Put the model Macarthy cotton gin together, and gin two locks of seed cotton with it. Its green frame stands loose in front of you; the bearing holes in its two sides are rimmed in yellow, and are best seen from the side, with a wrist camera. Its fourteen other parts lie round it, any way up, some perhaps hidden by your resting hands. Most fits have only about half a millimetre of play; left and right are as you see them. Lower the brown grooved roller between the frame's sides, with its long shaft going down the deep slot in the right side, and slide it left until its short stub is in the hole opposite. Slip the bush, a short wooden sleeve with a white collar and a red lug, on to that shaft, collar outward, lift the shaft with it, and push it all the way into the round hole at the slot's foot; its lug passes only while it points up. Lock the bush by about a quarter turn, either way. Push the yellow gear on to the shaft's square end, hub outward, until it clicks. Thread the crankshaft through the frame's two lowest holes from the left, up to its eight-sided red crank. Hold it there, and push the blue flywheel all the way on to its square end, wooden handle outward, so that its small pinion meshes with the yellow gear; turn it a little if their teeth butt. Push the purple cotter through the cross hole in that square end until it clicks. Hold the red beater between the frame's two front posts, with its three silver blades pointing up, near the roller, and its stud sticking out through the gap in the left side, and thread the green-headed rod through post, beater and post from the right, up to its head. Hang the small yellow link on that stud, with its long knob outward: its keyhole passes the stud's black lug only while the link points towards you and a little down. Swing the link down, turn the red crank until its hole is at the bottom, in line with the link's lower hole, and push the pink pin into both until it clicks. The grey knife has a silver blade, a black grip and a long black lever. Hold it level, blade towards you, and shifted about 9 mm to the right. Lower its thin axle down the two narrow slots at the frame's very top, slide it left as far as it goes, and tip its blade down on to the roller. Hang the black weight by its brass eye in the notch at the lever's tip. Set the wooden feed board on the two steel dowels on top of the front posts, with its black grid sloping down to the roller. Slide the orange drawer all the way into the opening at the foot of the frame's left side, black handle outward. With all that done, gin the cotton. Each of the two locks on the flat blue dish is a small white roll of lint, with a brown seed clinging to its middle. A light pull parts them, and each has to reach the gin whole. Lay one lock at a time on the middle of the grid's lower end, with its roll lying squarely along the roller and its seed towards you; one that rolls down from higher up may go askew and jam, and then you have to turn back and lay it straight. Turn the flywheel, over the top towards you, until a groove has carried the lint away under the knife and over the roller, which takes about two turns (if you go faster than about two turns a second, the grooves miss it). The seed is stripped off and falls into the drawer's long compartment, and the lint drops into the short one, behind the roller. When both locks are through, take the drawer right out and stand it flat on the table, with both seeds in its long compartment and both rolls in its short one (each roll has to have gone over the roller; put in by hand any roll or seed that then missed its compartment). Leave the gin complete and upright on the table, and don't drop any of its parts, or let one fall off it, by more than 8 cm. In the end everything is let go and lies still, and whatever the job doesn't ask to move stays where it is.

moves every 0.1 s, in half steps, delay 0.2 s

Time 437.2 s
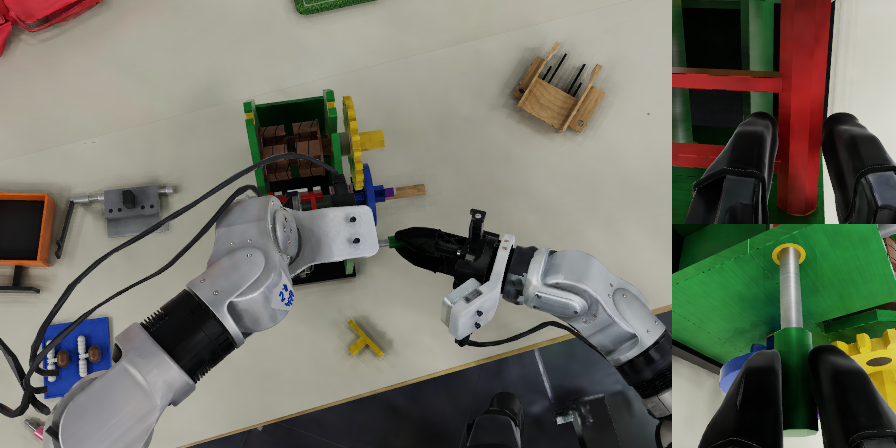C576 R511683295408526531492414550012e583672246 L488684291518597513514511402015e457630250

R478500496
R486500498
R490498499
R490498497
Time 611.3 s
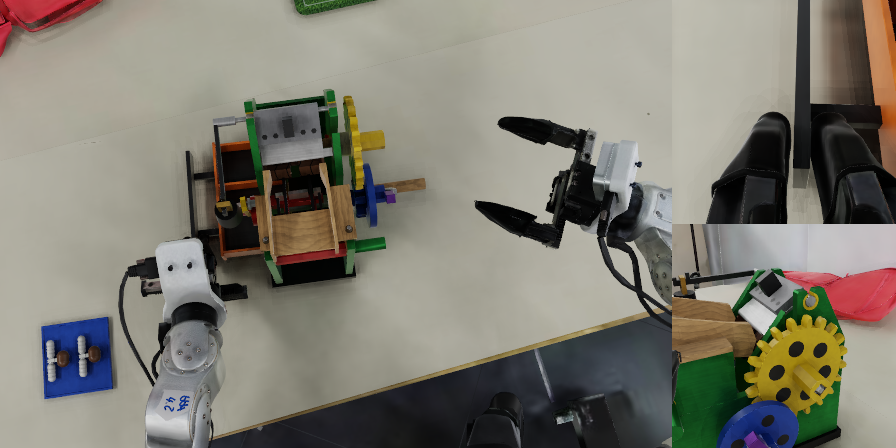C576 R531658308405490528529501596081e586643256 L455706300484551584599504516006e458685218

L517500505
L513500504
L511500505
L509500505
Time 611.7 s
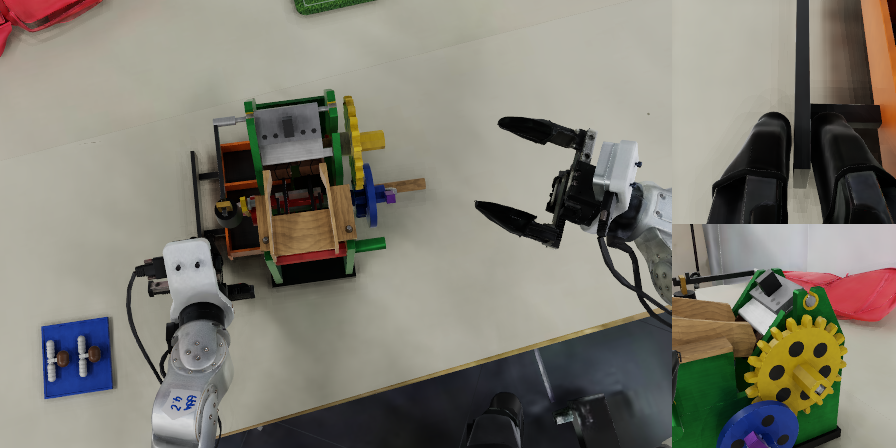C576 R531658308405490528529501596081e586643256 L456706300484551584599504516006e459686218

L509500505
L509500505
L509500505
L509500505
L509500505
L509500505
L507500504
L507500504
L509500505
L509500505502502499520
L509500505502502499520
L506500502500500500515
L494502498
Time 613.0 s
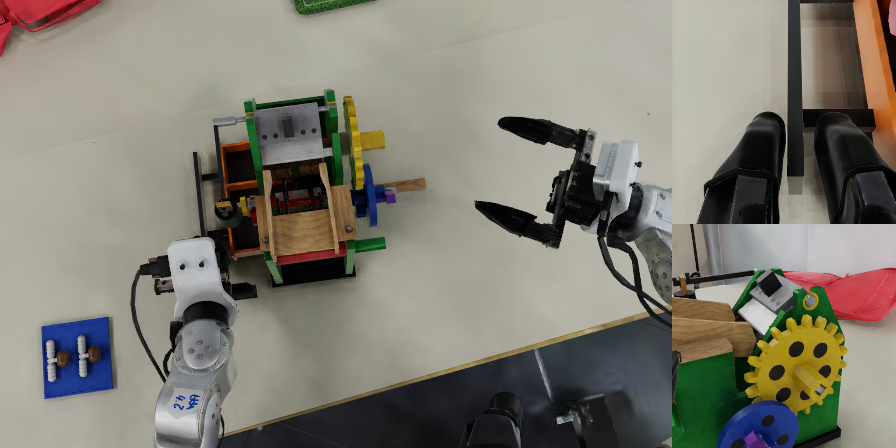C576 R531658308405490528529501596081e586643256 L458706301486551585599503514016e460686219

L499504498
hold
hold
L499482481501502498500
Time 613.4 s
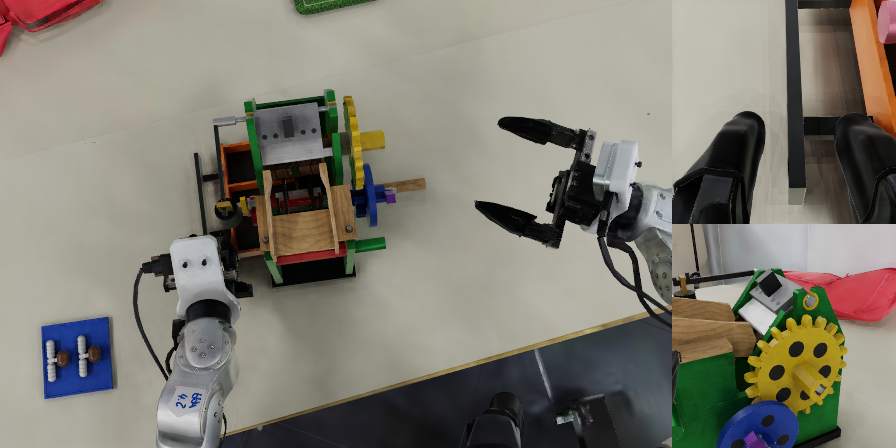C576 R531658308405490528529501596081e586643256 L458706301486551585599503515025e460686219

L500460463503504497500
L493422479512514487500
L484398506520522481500
L484416518521532483500
L489440518522538488500
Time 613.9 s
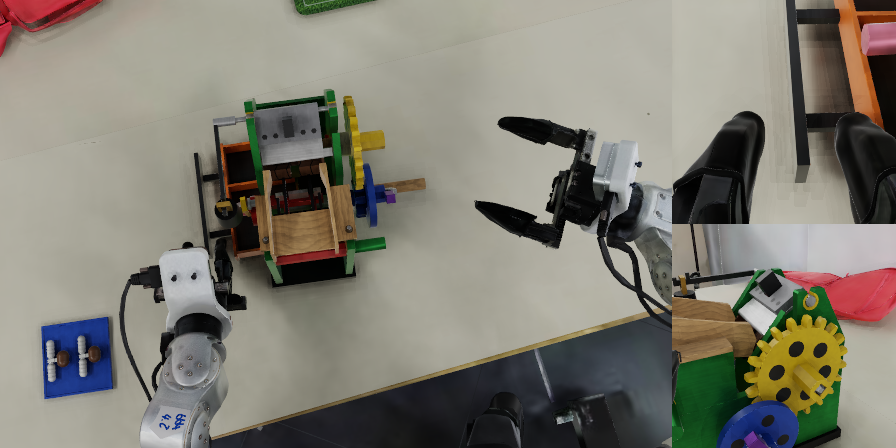C576 R531658308405490528529501596081e586643256 L457696298494547588600498508025e456684216

L481486524521540493500
L468510532521540500500
L463544535517538505500
L466560532512538508500
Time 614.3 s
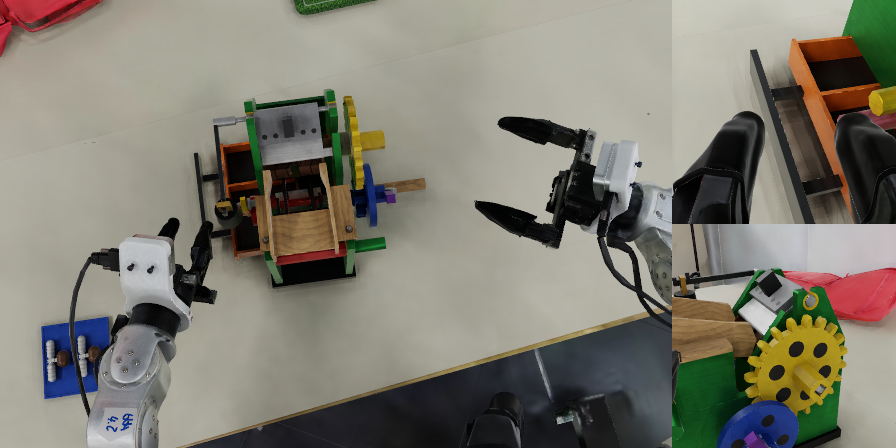C576 R531658308405490528529501596081e586643256 L455690302520535591598492482025e450679218

L471556521506528508500
L481560507499524510500
L490560499499526510500
L500540500500518508500
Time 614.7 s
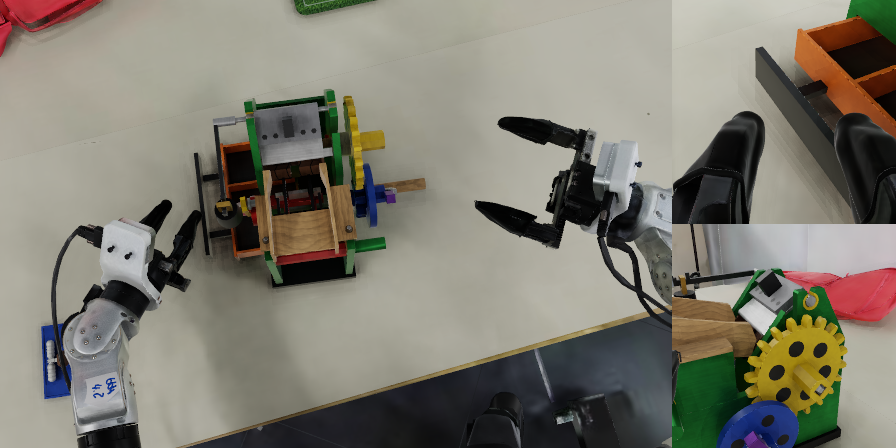C576 R531658308405490528529501596081e586643256 L452699307536531588593496464025e450677223

L507522498498508506500
L519504499
L530498504
L540496505
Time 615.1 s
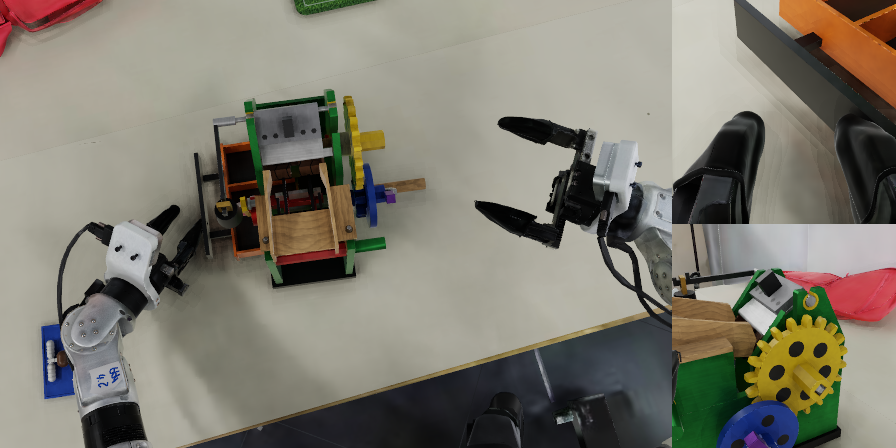C576 R531658308405490528529501596081e586643256 L452705307542534584589499455025e451676228

L536494506
L527494506
L515496504
L512496503
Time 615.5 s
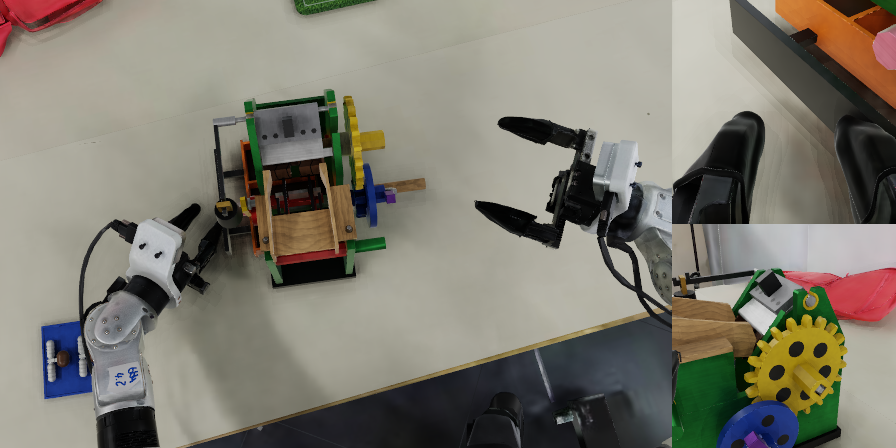C576 R531658308405490528529501596081e586643256 L460705308544534583589499454025e452678227

L510498503
L514498502
L510498501
L510496503
